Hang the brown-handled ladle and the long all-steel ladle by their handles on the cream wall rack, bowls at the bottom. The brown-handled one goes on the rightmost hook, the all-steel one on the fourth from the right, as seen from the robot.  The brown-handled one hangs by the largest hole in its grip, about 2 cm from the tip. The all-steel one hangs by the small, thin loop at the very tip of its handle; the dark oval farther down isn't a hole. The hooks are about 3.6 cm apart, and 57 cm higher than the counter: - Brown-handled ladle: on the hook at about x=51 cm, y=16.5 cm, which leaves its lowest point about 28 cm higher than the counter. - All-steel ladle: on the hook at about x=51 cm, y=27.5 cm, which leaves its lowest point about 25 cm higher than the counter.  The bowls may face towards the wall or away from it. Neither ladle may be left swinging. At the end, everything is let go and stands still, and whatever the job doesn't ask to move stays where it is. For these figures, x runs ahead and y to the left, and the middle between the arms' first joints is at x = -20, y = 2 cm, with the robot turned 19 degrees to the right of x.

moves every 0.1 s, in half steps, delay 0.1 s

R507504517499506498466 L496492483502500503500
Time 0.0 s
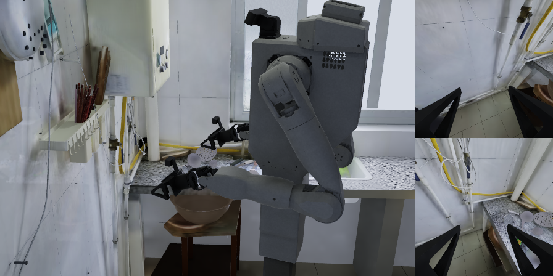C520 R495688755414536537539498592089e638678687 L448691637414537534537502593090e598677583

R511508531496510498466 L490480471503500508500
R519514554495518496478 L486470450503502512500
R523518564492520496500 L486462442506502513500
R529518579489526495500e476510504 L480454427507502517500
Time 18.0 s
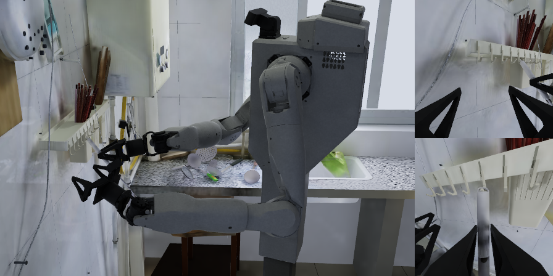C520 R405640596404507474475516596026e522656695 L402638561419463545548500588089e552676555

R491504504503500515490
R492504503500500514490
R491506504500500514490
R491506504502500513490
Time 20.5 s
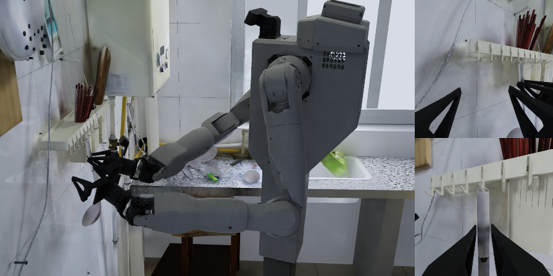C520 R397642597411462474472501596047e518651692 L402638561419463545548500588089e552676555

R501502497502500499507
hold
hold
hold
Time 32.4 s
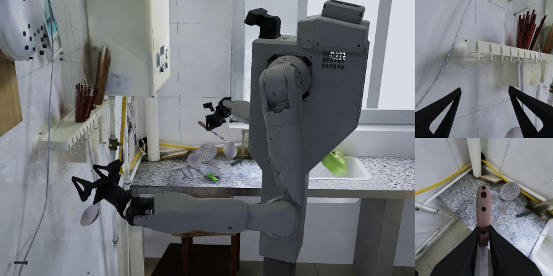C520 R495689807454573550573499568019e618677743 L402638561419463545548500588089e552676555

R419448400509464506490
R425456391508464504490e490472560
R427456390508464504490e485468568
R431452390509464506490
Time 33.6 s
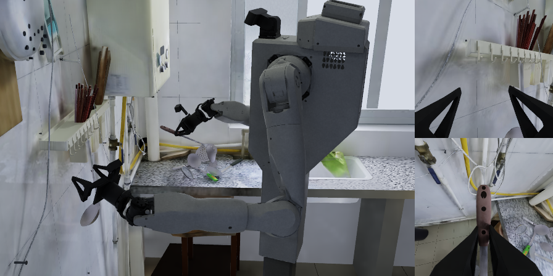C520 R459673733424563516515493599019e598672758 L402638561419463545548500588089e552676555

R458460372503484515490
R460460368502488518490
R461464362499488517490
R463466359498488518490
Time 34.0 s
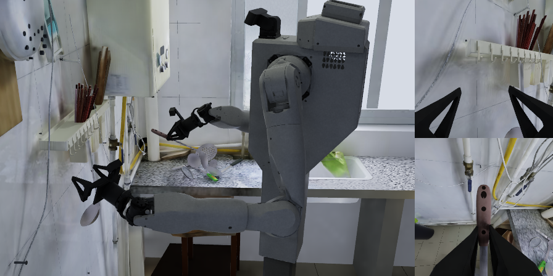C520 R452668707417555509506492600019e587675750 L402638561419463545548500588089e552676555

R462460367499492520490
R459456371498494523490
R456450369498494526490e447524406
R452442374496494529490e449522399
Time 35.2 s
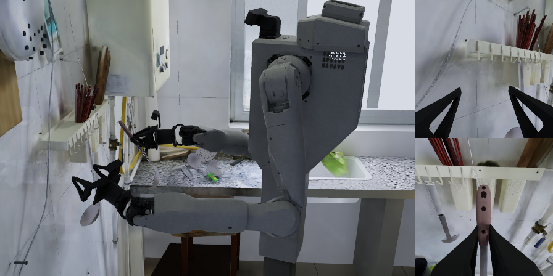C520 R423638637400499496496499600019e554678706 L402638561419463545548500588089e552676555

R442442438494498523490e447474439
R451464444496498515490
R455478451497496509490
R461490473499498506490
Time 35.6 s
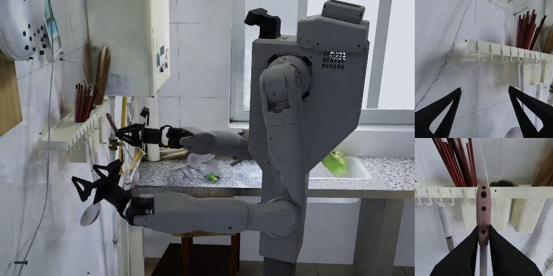C520 R413632626401488495495502600019e546674697 L402638561419463545548500588089e552676555

R467500486
R483496497
R493492500e487492506
R500490500e489494509
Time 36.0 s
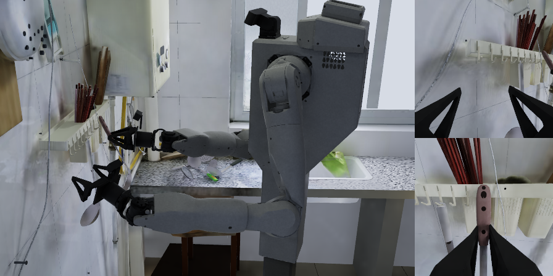C520 R409633625401487495495501600019e542672695 L402638561419463545548500588089e552676555

R498488504
R499492503
R500492500
R502494499
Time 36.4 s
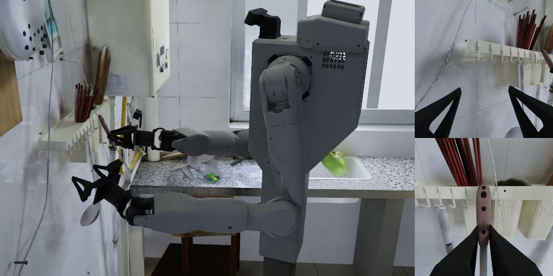C520 R409632625401487495495502600019e541671696 L402638561419463545548500588089e552676555

R500496500
hold
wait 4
R499504498
R499508498
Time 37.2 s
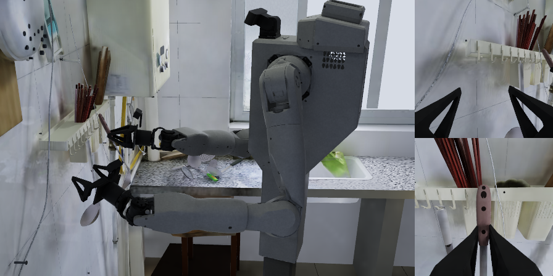C520 R409631625401486495495502600019e541671696 L402638561419463545548500588089e552676555

R498512497
R498514497
R499514496e494496509
R499514496e492496510
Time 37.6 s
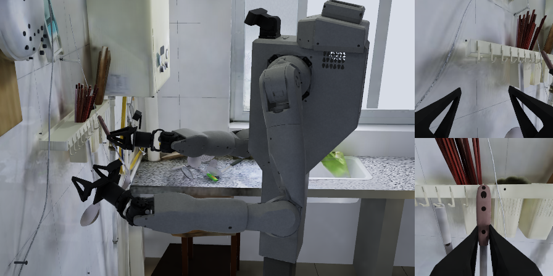C520 R408633625401486496495502600019e541671696 L402638561419463545548500588089e552676555

R498512494
R496512498
R497508499
R499508498
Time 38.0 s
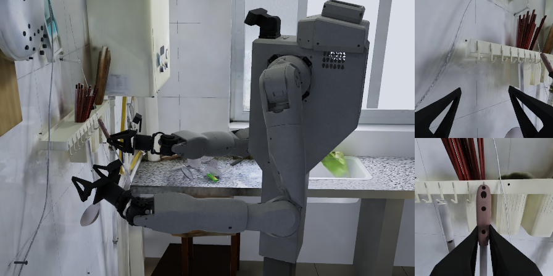C520 R408635623401486495495502600019e540671697 L402638561419463545548500588089e552676555

hold
hold
hold
hold
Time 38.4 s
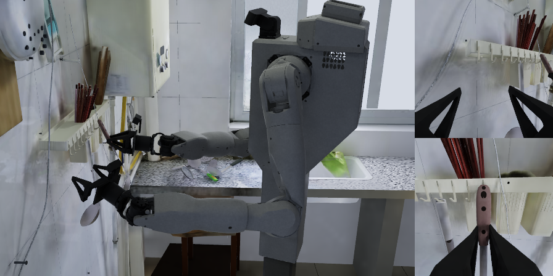C520 R408636624401486495495502600019e540671697 L402638561419463545548500588089e552676555

R497504499
R494506499
R494506499
R493506497
R492504498
R492500496
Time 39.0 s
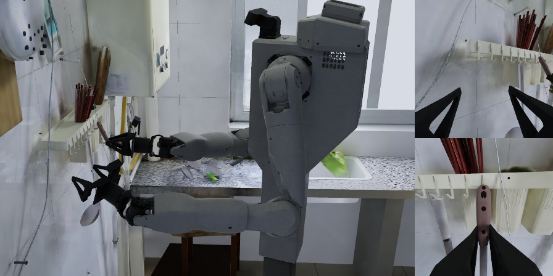C520 R407638624401487496495502600019e540670697 L402638561419463545548500588089e552676555

R491500497e486490507
R491500497e485490510
R489498502499500506490
R489500502499500510490
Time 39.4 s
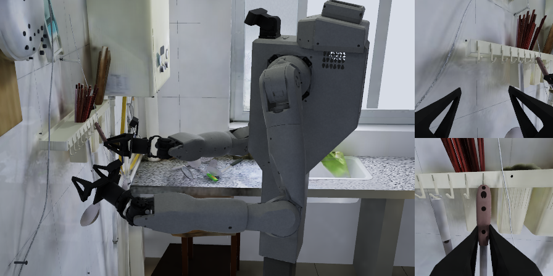C520 R405638623401485495495503600019e538669697 L402638561419463545548500588089e552676555

R491502501501500512490
R489502502502500511490
R489502502502500513490
R490500499502500513490
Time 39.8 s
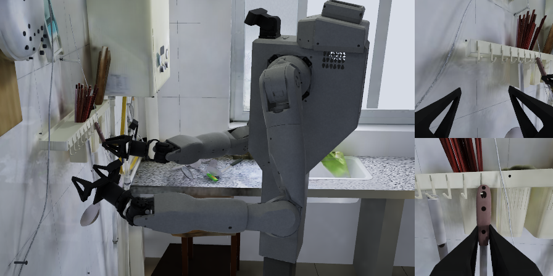C520 R403639624403477495495502600019e537668698 L402638561419463545548500588089e552676555

R490502499501500512490
R490500499501500512490
R490500499501500512490e485488503
R490498499502500513490
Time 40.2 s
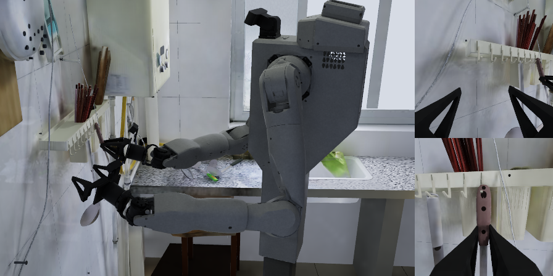C520 R402640624405469495495501600019e535667698 L402638561419463545548500588089e552676555

R488498501502500513490
R488500501501500512490
R490500499501500512490
R492498498502500513490
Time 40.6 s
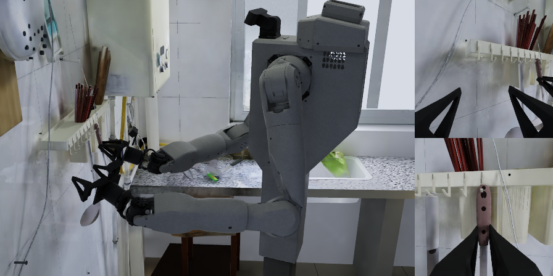C520 R400641624408461494494500600019e533666697 L402638561419463545548500588089e552676555

R490496499499502513490
R490498499499502513490
R493498497500500507490
R496496498
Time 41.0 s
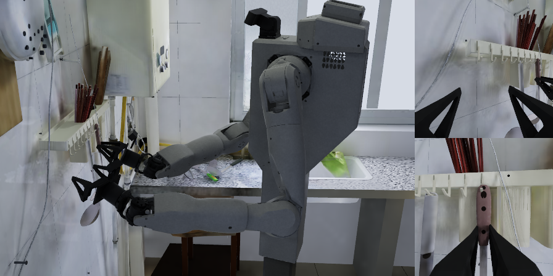C520 R399641624412454495495499600019e532664696 L402638561419463545548500588089e552676555

R499496498
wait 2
R500498500500500500525
R500498500500500500525
R500498500500500500522
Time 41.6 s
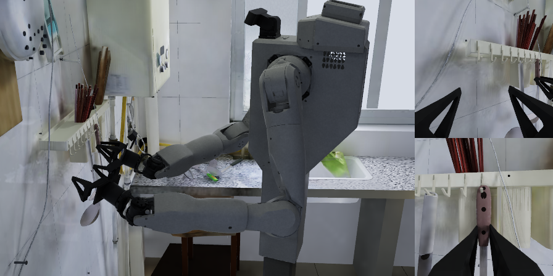C520 R398640624412453495495499600038e531664696 L402638561419463545548500588089e552676555

R498502501500500500505
hold
hold
hold
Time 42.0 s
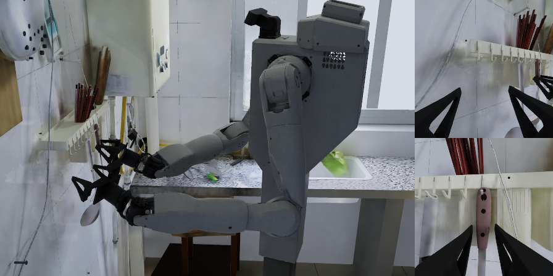C520 R398640624412453495495499600042e531664696 L402638561419463545548500588089e552676555

R512504499
R523504502
R541506504501500497500
R555520507501500494500
R568526512501500490500
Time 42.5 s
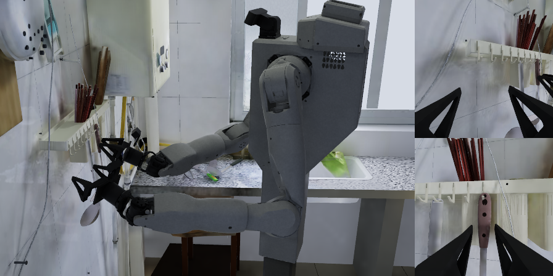C520 R405639624412453495494499600042e536667699 L402638561419463545548500588089e552676555

R575530515501502487500e575550522
R570526515500502486500e577548514
R565530514499500484500
R552520509501500487500
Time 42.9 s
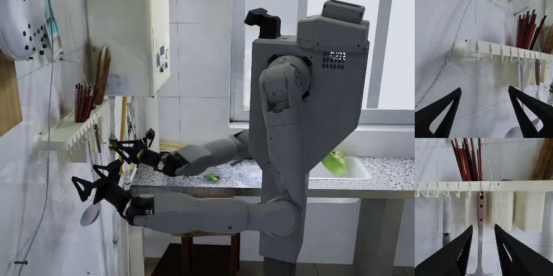C520 R418643626408462495495499600042e546674703 L402638561419463545548500588089e552676555

R538512511501500490500
R517510508e531514496
R506508506e521510488
R501508502
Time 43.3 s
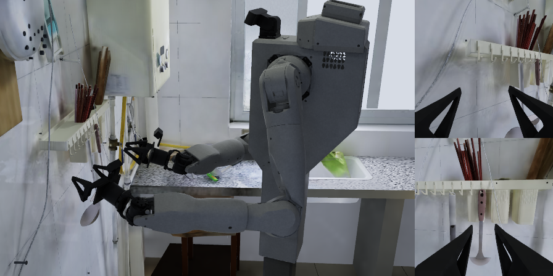C520 R422644629406466495495500600042e552677705 L402638561419463545548500588089e552676555

R502506496
R502502496
hold
hold
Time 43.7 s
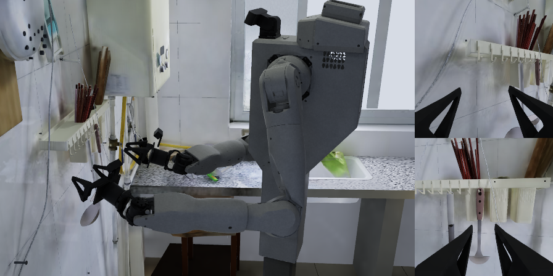C520 R423645628406466495495500600042e553678704 L402638561419463545548500588089e552676555

hold
hold
hold
hold
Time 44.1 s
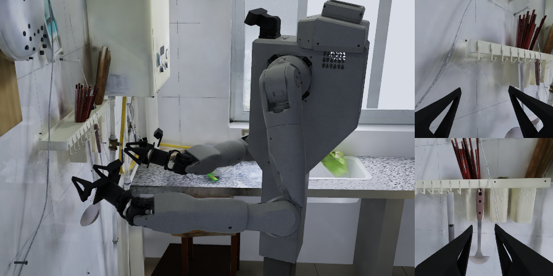C520 R423645628406466495495499600042e553678704 L402638561419463545548500588089e552676555

hold
hold
hold
hold
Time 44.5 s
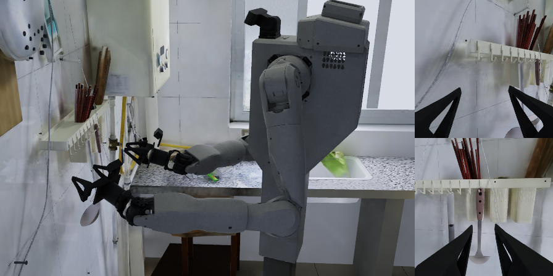C520 R423645628406466495495499600042e553678704 L402638561419463545548500588089e552676555

hold
hold
hold
hold
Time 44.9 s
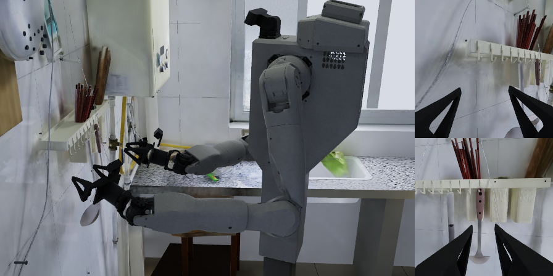C520 R423645628406466495495499600042e553678704 L402638561419463545548500588089e552676555

done
